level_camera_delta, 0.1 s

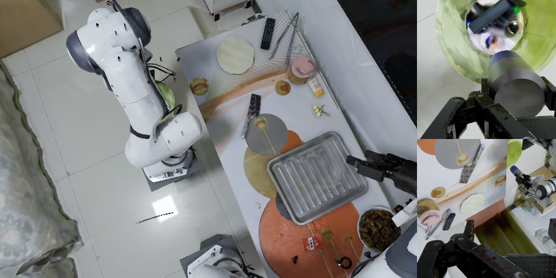R 408 748 111, -54 69 48, -84 -49 -25, 88. L -326 1297 575, 0 100 0, -100 0 -4, 60. Camera 1194, 0 98 21, 100 0 0

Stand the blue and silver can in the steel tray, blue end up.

R500500500500500500500 L500445502500500500499
